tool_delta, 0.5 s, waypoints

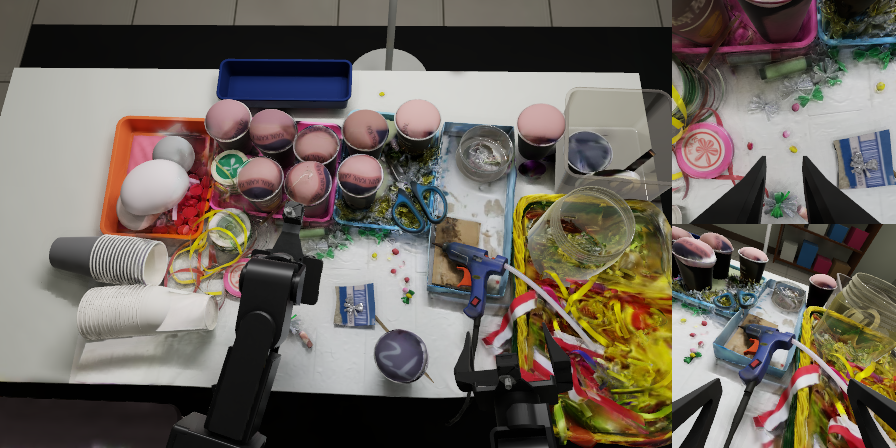R 204 809 136, 3 32 95, 96 -29 6, 99. L -100 855 246, 7 93 36, 98 0 -18, 28. Camera 932, -4 93 35, 100 4 0

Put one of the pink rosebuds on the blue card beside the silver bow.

R499498499 L497499528500485499501
